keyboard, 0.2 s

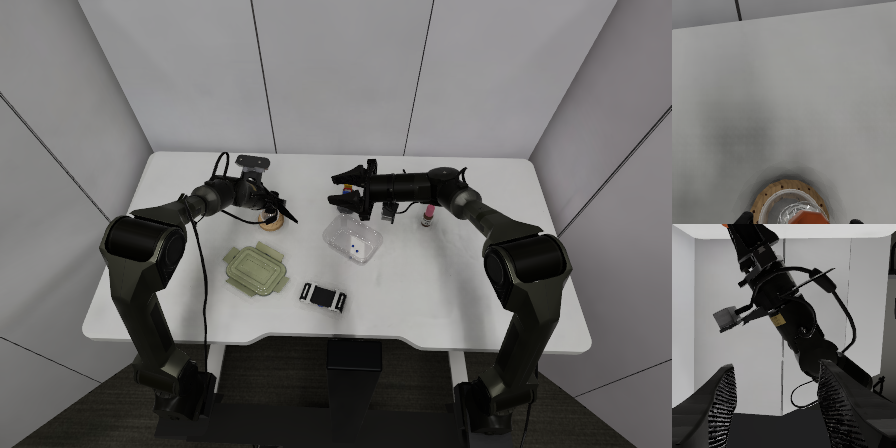R -1 655 527, -95 26 17, -16 5 -99, 43. L -179 810 619, 18 83 52, 96 -3 -28, 46. Camera 910, 0 83 56, 100 0 0

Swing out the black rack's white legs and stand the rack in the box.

-
